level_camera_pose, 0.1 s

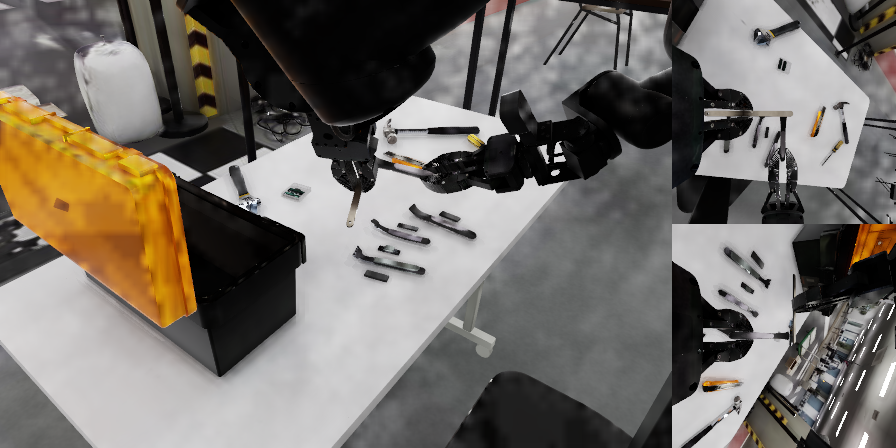R 163 437 778, -81 41 41, 23 -41 88, 15. L 35 411 715, 19 86 48, 96 -6 -28, 12. Camera 544, 0 57 82, 100 0 0
R541609445419541541523459588015 L509603429519586548596494472012

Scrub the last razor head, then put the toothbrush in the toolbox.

R541609445419541541523459588000 L508605424519587546596494472009
